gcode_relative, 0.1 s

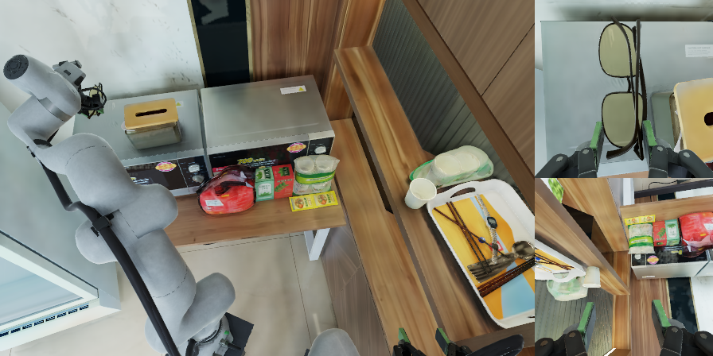R 103 -273 619, 70 25 -67, -37 93 -4, 60. L 425 811 447, 40 11 -91, 52 -85 12, 42. Camera -88 -41 1331, 48 20 -85, 39 -92 0

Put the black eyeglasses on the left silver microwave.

T1 G91 G1 X12.0 Y-3.4 Z-1.9 A-1.1 B1.5 C-0.1 S59.7
T2 G91 G1 X-0.4 Y2.8 Z-11.8 A0.7 B0.6 C-0.4 S2.3
